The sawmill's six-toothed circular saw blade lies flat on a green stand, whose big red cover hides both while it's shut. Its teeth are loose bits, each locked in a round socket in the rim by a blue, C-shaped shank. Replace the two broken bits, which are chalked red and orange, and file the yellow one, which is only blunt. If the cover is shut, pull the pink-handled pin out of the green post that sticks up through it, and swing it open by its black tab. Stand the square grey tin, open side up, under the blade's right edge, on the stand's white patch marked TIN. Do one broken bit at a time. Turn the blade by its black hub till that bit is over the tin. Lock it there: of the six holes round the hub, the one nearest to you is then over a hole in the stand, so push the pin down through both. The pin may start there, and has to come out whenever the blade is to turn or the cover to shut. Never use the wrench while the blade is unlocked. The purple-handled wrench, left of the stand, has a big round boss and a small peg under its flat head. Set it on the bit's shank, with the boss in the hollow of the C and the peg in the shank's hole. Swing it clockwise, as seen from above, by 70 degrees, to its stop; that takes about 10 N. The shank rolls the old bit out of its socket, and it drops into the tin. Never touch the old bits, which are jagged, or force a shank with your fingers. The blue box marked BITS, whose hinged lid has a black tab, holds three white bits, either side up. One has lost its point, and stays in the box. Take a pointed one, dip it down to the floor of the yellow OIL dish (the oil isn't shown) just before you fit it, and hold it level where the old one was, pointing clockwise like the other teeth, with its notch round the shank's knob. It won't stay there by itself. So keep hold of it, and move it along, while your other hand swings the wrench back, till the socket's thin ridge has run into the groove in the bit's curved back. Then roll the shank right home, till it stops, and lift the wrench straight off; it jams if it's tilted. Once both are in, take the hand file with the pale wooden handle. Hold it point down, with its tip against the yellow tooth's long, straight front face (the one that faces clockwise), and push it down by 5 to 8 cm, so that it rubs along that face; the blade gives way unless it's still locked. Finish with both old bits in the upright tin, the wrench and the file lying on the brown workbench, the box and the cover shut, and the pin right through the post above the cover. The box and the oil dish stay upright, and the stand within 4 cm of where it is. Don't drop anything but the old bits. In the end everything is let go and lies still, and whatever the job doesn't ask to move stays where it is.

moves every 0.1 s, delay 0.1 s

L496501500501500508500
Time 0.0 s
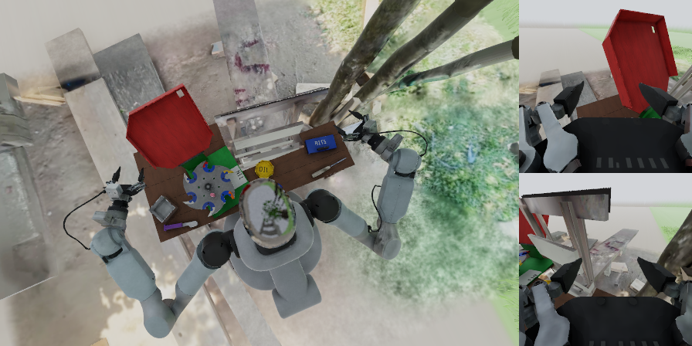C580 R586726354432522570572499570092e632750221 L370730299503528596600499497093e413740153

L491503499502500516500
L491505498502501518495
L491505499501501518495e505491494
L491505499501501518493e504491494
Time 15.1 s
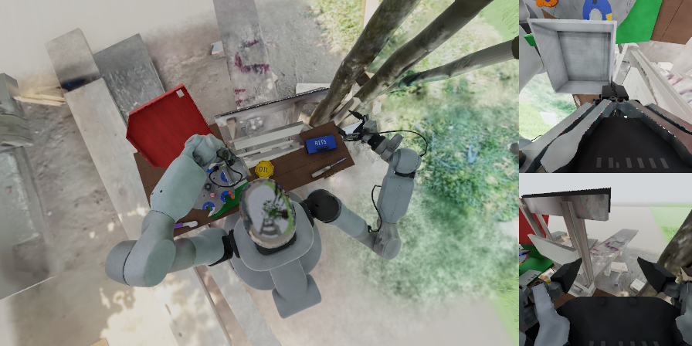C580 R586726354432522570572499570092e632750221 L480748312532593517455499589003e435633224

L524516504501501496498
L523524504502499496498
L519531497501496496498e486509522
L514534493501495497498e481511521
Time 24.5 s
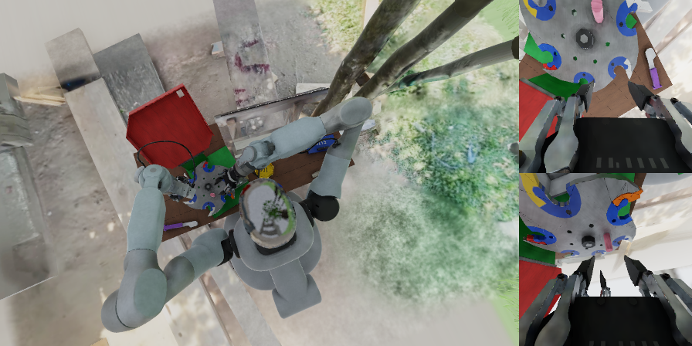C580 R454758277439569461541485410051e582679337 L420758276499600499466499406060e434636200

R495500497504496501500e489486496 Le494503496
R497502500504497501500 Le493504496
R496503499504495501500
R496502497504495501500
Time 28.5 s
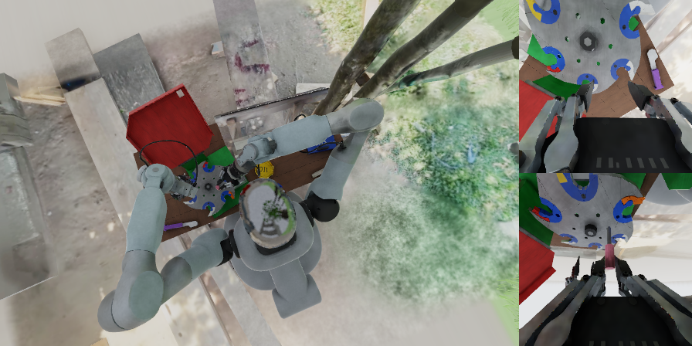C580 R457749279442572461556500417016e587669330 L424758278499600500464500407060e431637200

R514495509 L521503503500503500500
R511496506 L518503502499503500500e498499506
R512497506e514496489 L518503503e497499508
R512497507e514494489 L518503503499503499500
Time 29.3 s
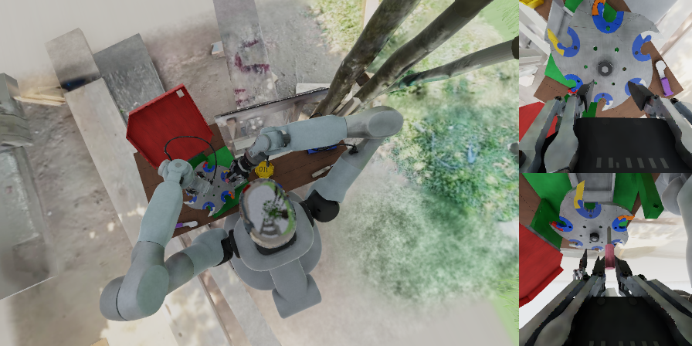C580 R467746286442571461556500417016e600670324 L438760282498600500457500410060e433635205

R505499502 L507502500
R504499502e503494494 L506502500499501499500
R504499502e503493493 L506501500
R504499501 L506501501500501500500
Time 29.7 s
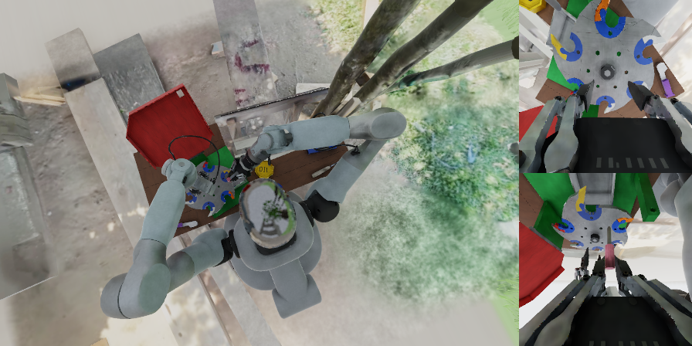C580 R469745287442571461556500417016e602670323 L440760282499600500456500410060e434635206

R503499501 L504501501
R502500500 L503501499
L502501499
L501501499
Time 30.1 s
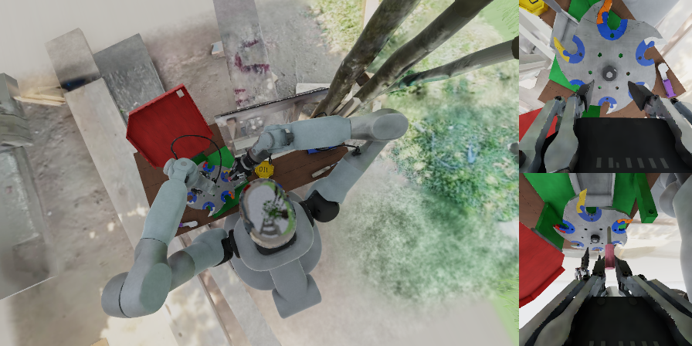C580 R469745287442571461556500417016e603669322 L441760283498600500455500411060e434635208

L501501499
L501501499
L501501499
hold
L501514499500500500492
L502527499500500500492
L501529496498500500488
L500525496498500500492
L500514498499500500460e490503510
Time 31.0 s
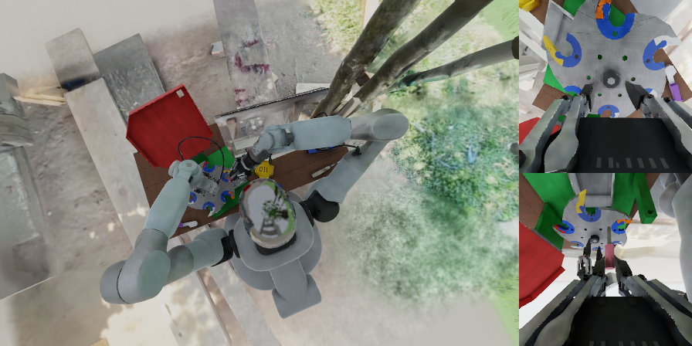C580 R470745287442571461556500417016e603669321 L442769283498600500455500411049e432634214

L500505498500500500460e492503501
L500500500500501499463
L500500500500500499469
L500500500500500500469
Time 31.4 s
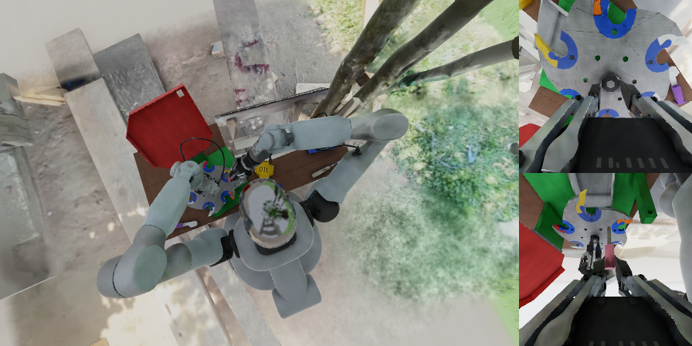C580 R470745287442571461556500417016e603669321 L442772282499600500455499411032e430635216

L500500500500500500469
L500500500500492500490
L500500500500485500490
Re498495497 L500500500500483500490
Re498494496 L500500500500483500490
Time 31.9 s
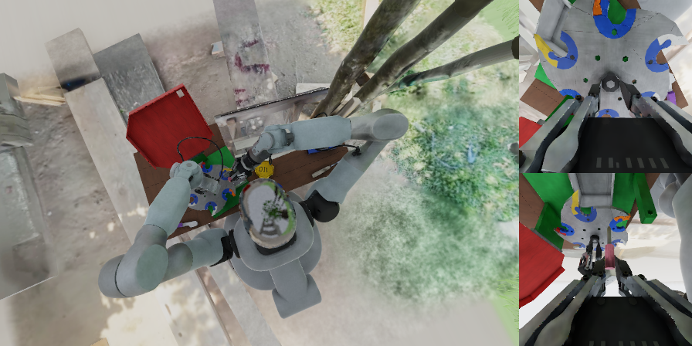C580 R470745287442571461555500417016e603669321 L442772282498600499468499405032e432635217

L500500500500483500490
L500500500500483500490e497501497
L500500500500483500490e494502496
L500500499500483500490
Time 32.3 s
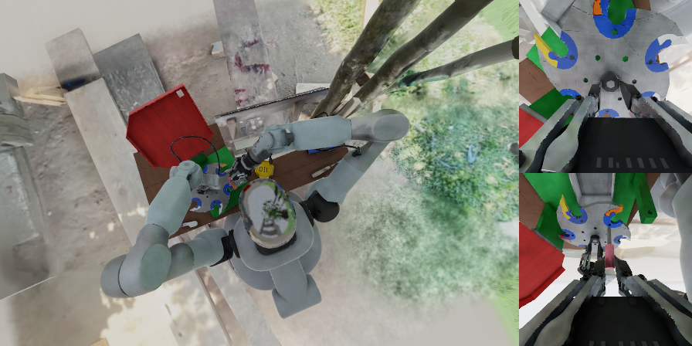C580 R470745287442571461555500417016e603668320 L442772283499600499494499400032e433634217

L500500499500483500490
L500500499500483500490
L500500499500483500490
L500500499500483500490e495502496
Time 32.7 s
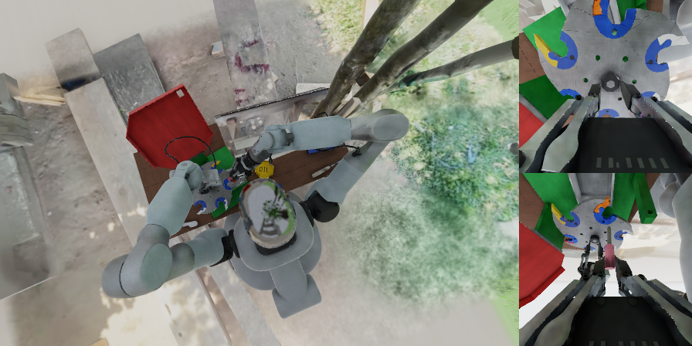C580 R470745287442571461556500417016e603668320 L442772283499600499520499402032e434634217

L500500499500482499490e495502496
L500500499500483499490
L500500499500483500490
L500500498500483500490
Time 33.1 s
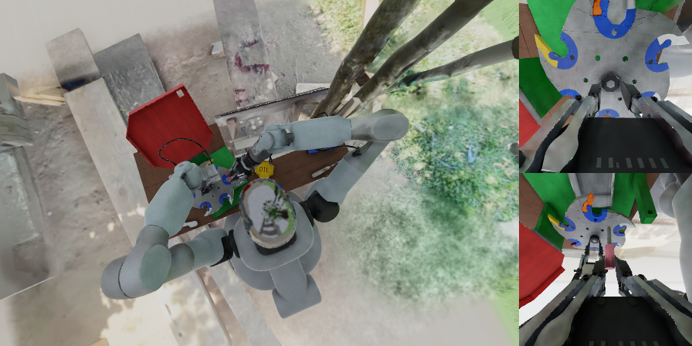C580 R470745287442571461556500417016e603668320 L442772283499600499545500411032e434634216

L500500498500490500490
Le509497502
L500500498499500500519e508497502
L500500498499500500519
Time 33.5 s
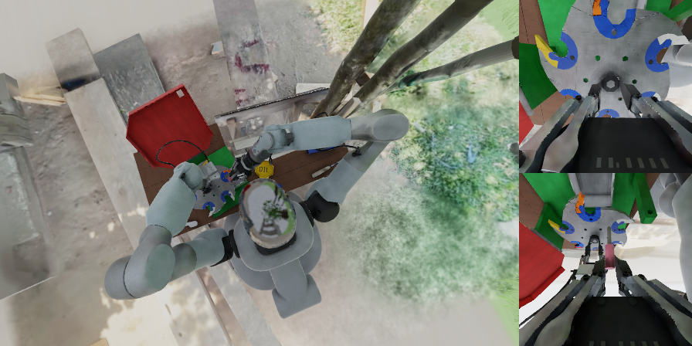C580 R470745287442571461556500417016e603668320 L441772283499600499555500416033e436633217

L500500499500500500516
L499500500500500500506
hold
hold
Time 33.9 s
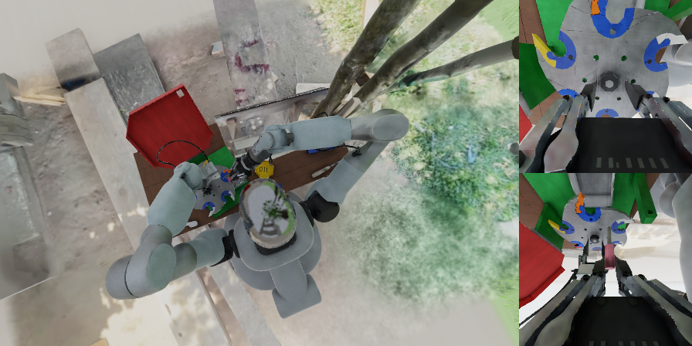C580 R470745287442571461556500417016e603668320 L442772282499600499555499416049e437633216

hold
L499488500
L499476500
R488504493 L489475497503500498505
R475508485 L480479492505500496505
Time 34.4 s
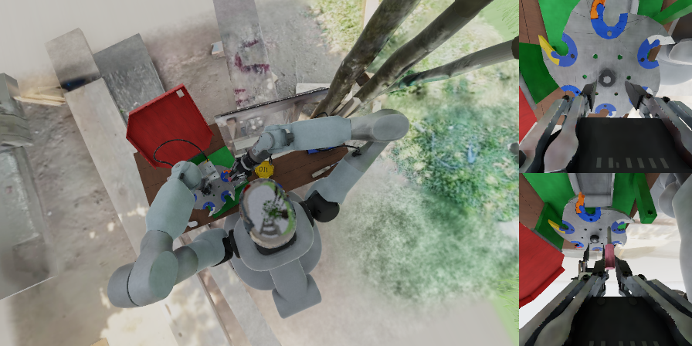C580 R469746287442571461555500417016e601667321 L441766281500600498554499416050e438633211

R477507485e467486508 L483485491504499496500e502505468
R477507486 L478492491502500499507e505503481
R473508485 L469496488500501501506
R477507485 L475497490
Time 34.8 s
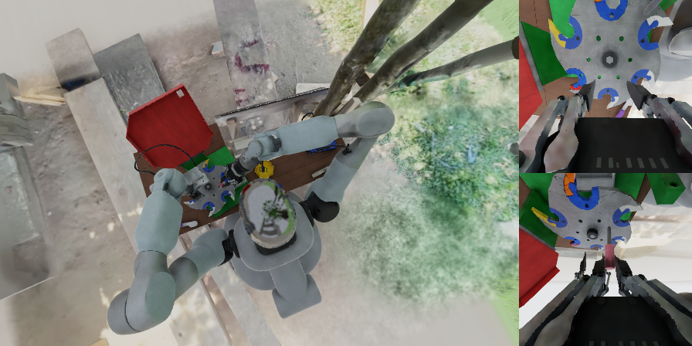C580 R459749280442571461555500417016e588662324 L432761277503600502553500415057e438635199

R481506488 L479497492499499501500
R482505491 L479497492498500503500
R484505491 L481497493499500503500
R487503493 L485498494499500502500e496503494
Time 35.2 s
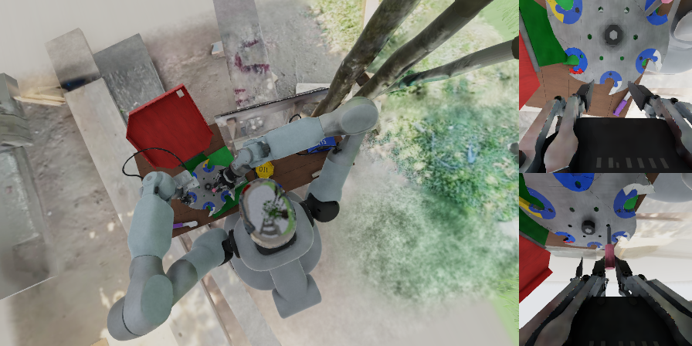C580 R451752275442572461555500417016e577660326 L423760273501600500553499415059e438636197

R490502494 L488498495e495503496
R492504497 L494499499
R495506498 L498499501
R497506499
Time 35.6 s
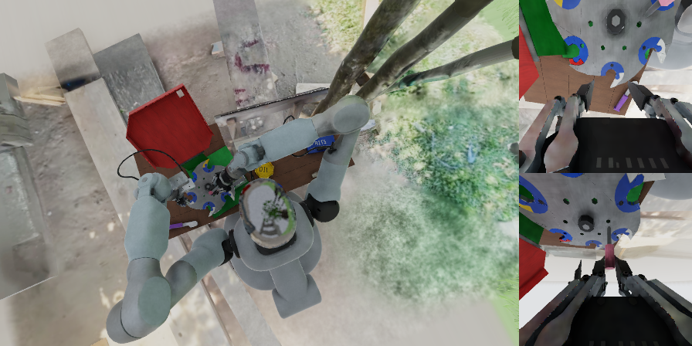C580 R448754273442572461556500417016e571660327 L419760271500600499553499415059e437636195

R498505500
R498505500
R498506500
R498506500
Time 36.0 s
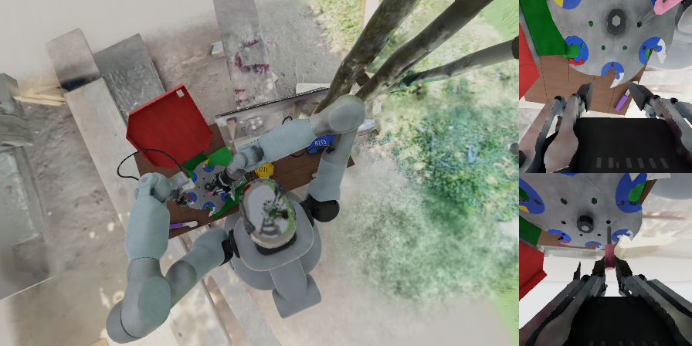C580 R447756272442571461556500417016e569661328 L419759271500600499553499415059e437636195

R498504500
R499502500
hold
hold
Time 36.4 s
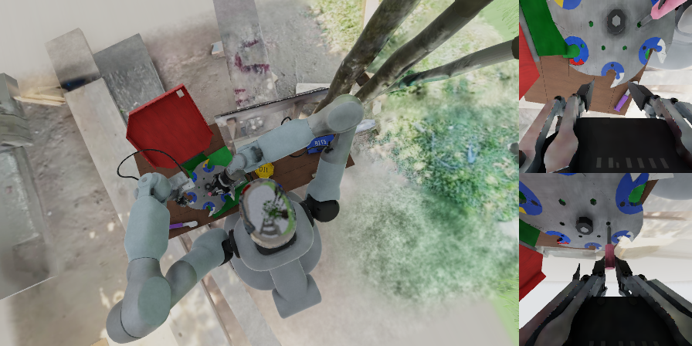C580 R447757272442571461556500417016e568661328 L419759271500600499553499415059e437636195

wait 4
R500503501
R501505501500500499490
R501504500
R500502500
R500502500
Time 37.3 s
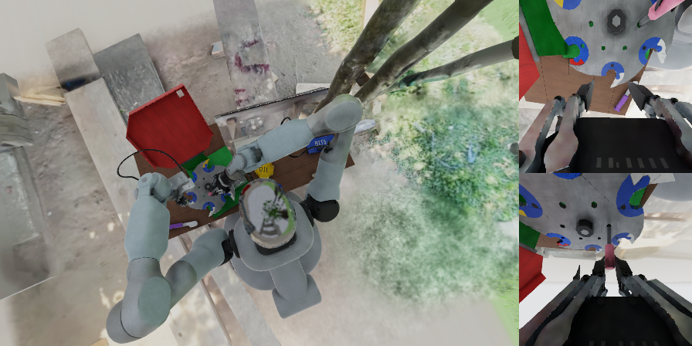C580 R447758272442572461556500417016e567661328 L419759271500600499553499415059e437636195

hold
R500503501
R500505500
R500506500
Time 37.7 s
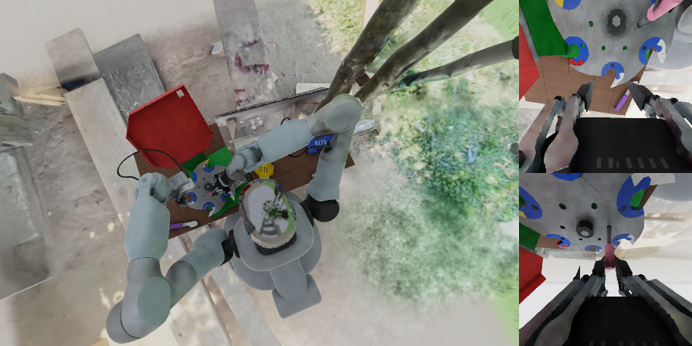C580 R447759273442572461556500417016e567662329 L419759271500600499553499415059e437636195

R501505500
R501503500
hold
hold
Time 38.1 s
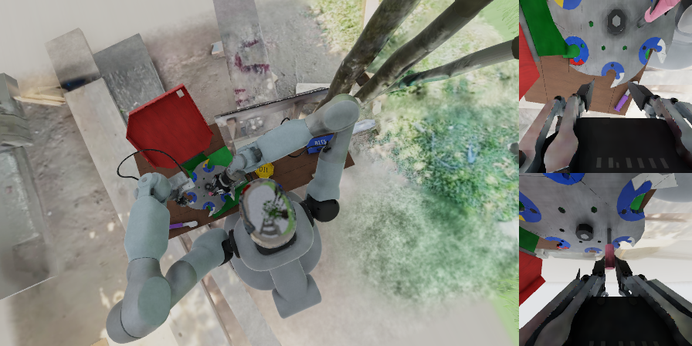C580 R447761273442572461556499417016e566662329 L419759271500600499553499415059e437636195

hold
R500501500
R499502500
R499504500
R500505501
R500505501
R500505500
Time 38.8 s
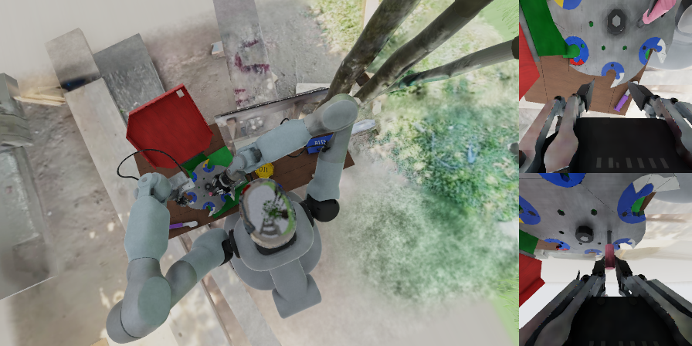C580 R447762273442572461556500417016e565663330 L419759271500600499553499415059e437636195

R500509500
R500511500
R501510500
R500505500
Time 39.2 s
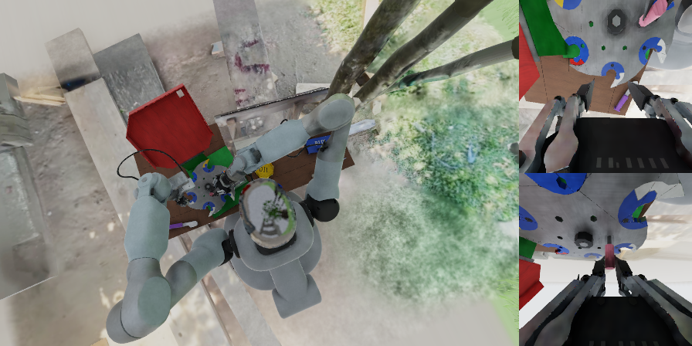C580 R447766273442572461556500417016e564664331 L419759271500600499553499415059e437636195

R500505500
R500505500e499507505
R500506500e500508506
R500504500
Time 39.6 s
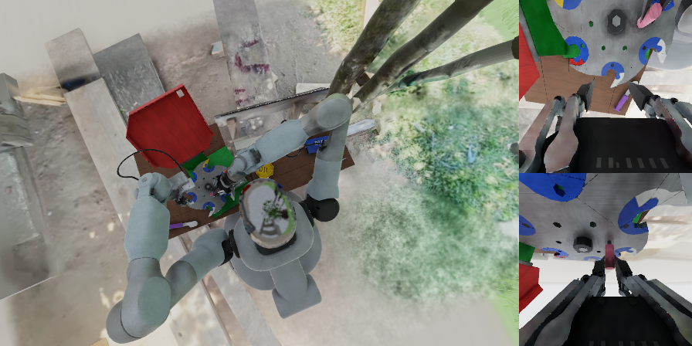C580 R447768273443572461556499417016e563666332 L419759271500600499553499415059e437636195

R500504500
R500504500
R500503500
hold
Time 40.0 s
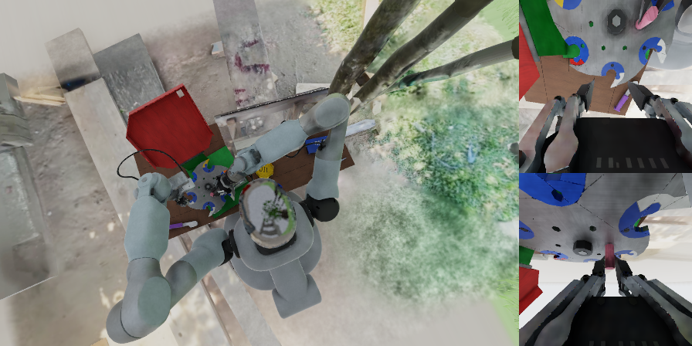C580 R447770273442572461556499417016e562668333 L419759271500600499553499415059e437636195

hold
hold
R500500500500500500525
R500500500500500500525
R500500500500500500521
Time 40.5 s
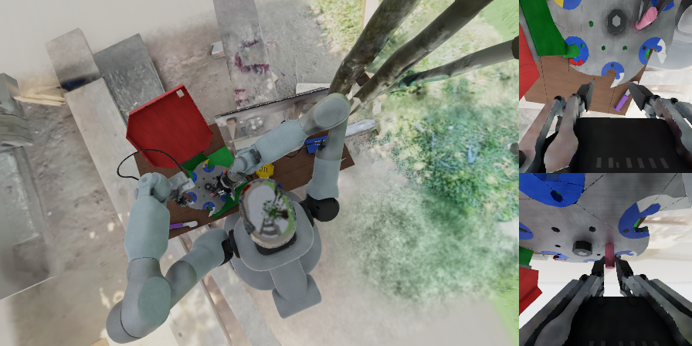C580 R447770273443572461556499417025e562668333 L419759271500600499553499415059e437636195

R500500500500500500508
hold
hold
hold
